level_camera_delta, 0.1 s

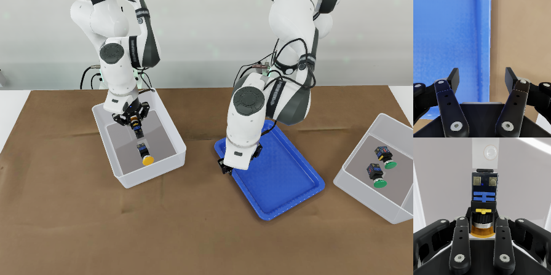R -258 848 646, 0 100 2, -89 1 -46, 31. L 117 784 427, 5 100 6, -88 7 -46, 64. Camera 874, 2 82 57, 100 -2 0

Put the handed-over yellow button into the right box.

R495502495498503501475 L501512487501499491501
